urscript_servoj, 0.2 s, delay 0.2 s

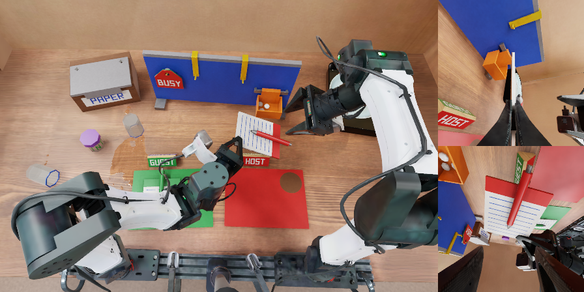R joints -2 95 90 -82 -37 82, 309 -172 231, 8 60 -80, -99 -5 -13, 55. L joints -59 91 29 49 -32 -79, 284 -47 165, 88 -44 -19, 3 -34 94, 5. Camera -47 1 799, 45 0 -89, 1 -100 1
servoj([-0.0399, 1.6504, 1.5712, -1.4397, -0.6448, 1.4322]) # right
rq_move(106) # right
servoj([-1.0291, 1.5863, 0.5000, 0.8636, -0.5632, -1.3826]) # left
rq_move(242) # left

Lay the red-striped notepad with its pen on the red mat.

servoj([-0.0122, 1.6974, 1.5051, -1.3800, -0.6098, 1.7145]) # right
servoj([-1.0422, 1.6125, 0.5303, 0.8670, -0.5806, -1.3829]) # left
rq_move(255) # left
